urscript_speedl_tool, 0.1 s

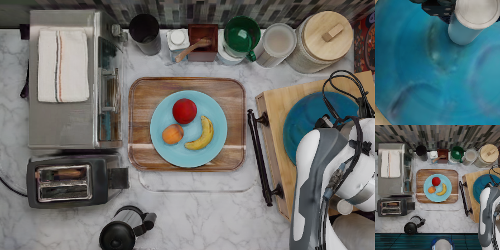R 365 883 1, 0 100 0, -58 0 82, 42. Camera 1082, 0 100 4, 100 0 0

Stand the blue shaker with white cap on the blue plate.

speedl(in_tool([0.002, -0.001, 0.007, -0.03, 0.04, 0.01]), a=5)
rq_move(82)
